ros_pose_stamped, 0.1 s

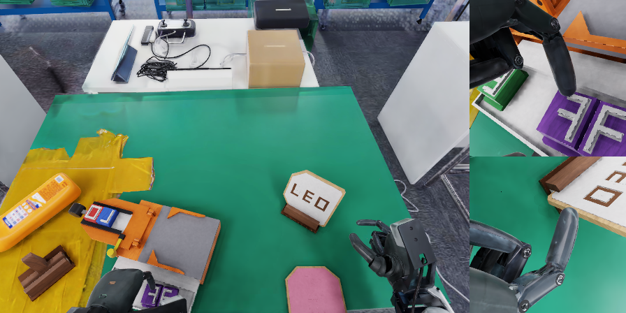R 370 -306 151, 55 78 -30, 74 -62 -27, 36, tips 80 128 64, 55 134 145, 33 95 74, 11 104 76, -11 113 68. L 252 161 72, -3 -21 -98, -97 26 -2, 46, tips 52 -122 99, 2 -143 152, -10 -96 73, -31 -98 75, -50 -97 68. Camera 153 -23 734, 59 -2 -81, -2 -100 1
right_pose: {position: {x: 0.3701, y: -0.3056, z: 0.1511}, orientation: {x: -0.760, y: -0.265, z: -0.482, w: 0.346}}
right_gripper: {position: 0.0365}
right_thumb: {thumb_x: 0.0795, thumb_y: 0.1277, thumb_z: 0.0642}
right_index: {index_x: 0.0554, index_y: 0.1341, index_z: 0.1446}
right_middle: {middle_x: 0.0328, middle_y: 0.0955, middle_z: 0.0739}
right_ring: {ring_x: 0.0108, ring_y: 0.1041, ring_z: 0.0763}
right_little: {little_x: -0.0114, little_y: 0.1133, little_z: 0.0676}
left_pose: {position: {x: 0.2517, y: 0.1611, z: 0.0719}, orientation: {x: 0.606, y: -0.789, z: 0.072, w: 0.077}}
left_gripper: {position: 0.0461}
left_thumb: {thumb_x: 0.0521, thumb_y: -0.1222, thumb_z: 0.0985}
left_index: {index_x: 0.0024, index_y: -0.1435, index_z: 0.1515}
left_middle: {middle_x: -0.0103, middle_y: -0.0961, middle_z: 0.0733}
left_ring: {ring_x: -0.0309, ring_y: -0.0976, ring_z: 0.0749}
left_little: {little_x: -0.0501, little_y: -0.0972, little_z: 0.0683}

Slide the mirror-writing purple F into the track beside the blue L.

right_pose: {position: {x: 0.3700, y: -0.3055, z: 0.1510}, orientation: {x: -0.760, y: -0.265, z: -0.482, w: 0.345}}
right_gripper: {position: 0.0400}
right_thumb: {thumb_x: 0.0794, thumb_y: 0.1278, thumb_z: 0.0641}
right_index: {index_x: 0.0553, index_y: 0.1335, index_z: 0.1443}
right_ring: {ring_x: 0.0108, ring_y: 0.1042, ring_z: 0.0761}
left_pose: {position: {x: 0.2540, y: 0.1655, z: 0.0714}, orientation: {x: 0.607, y: -0.787, z: 0.070, w: 0.078}}
left_gripper: {position: 0.0514}
left_thumb: {thumb_x: 0.0517, thumb_y: -0.1226, thumb_z: 0.0979}
left_index: {index_x: 0.0025, index_y: -0.1431, index_z: 0.1514}
left_middle: {middle_x: -0.0102, middle_y: -0.0960, middle_z: 0.0734}
left_little: {little_x: -0.0501, little_y: -0.0972, little_z: 0.0682}
